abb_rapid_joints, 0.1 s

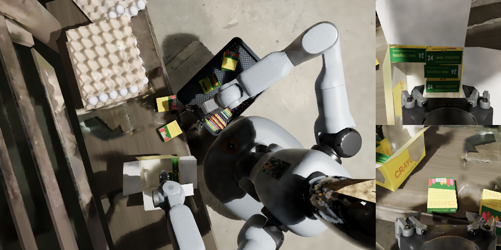R joints -140 -55 82 110 95 -15 4, 462 67 56, 27 64 -72, 92 -39 0, 85. L joints 83 57 -29 -123 -21 -8 42, 364 334 107, 13 13 -98, -70 71 0, 76. Camera 404 111 1242, 3 -4 -100, -78 -63 0
T_ROB_R: MoveAbsJ [-139.6,-55.5,82.1,110.4,94.7,-15.0,3.5], vmax, fine, tool0;
T_ROB_R: g_MoveTo 84.7;
T_ROB_L: MoveAbsJ [82.7,56.6,-29.3,-122.9,-21.0,-7.8,42.2], vmax, fine, tool0;
T_ROB_L: g_MoveTo 75.6;

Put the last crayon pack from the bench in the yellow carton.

T_ROB_R: MoveAbsJ [-143.0,-60.2,82.6,105.8,94.6,-13.9,3.6], vmax, fine, tool0;
T_ROB_R: g_MoveTo 86.1;
T_ROB_L: MoveAbsJ [81.3,56.9,-29.4,-122.6,-22.0,-8.8,43.5], vmax, fine, tool0;
T_ROB_L: g_MoveTo 81.9;
